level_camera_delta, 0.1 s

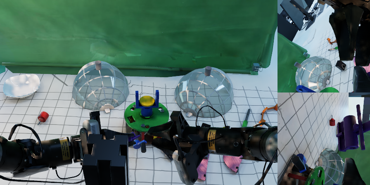R 41 543 483, -85 34 40, -31 -94 15, 30. L -22 524 458, 93 14 35, 15 72 -68, 10. Camera 718, 0 64 77, 100 0 0

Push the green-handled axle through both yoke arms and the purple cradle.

R502502498498501500499 L500500500500500500493
